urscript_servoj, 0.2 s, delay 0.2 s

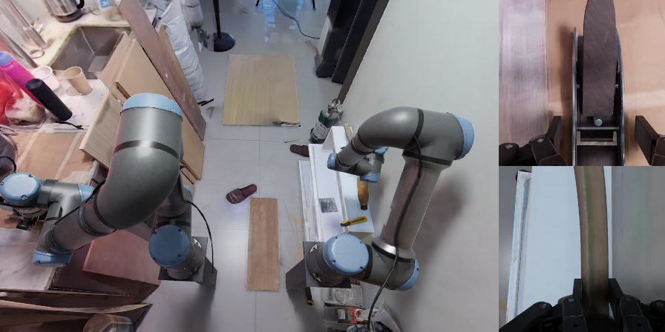R joints -102 -137 -118 8 87 -18, 565 -546 -263, 37 -15 -92, 4 -98 17, 27. L joints 8 -82 -137 -20 83 11, 98 752 25, 5 51 -86, 99 -10 0, 68. Camera -148 29 839, 50 1 -87, 4 -100 1
servoj([-1.7841, -2.3937, -2.0533, 0.1476, 1.5111, -0.3132]) # right
rq_move(177) # right
servoj([0.1444, -1.4316, -2.3935, -0.3570, 1.4460, 0.1992]) # left
rq_move(57) # left

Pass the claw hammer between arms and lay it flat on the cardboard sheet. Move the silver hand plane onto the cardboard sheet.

rq_move(255) # right
servoj([0.1487, -1.3858, -2.3861, -0.4109, 1.4438, 0.2029]) # left
rq_move(29) # left
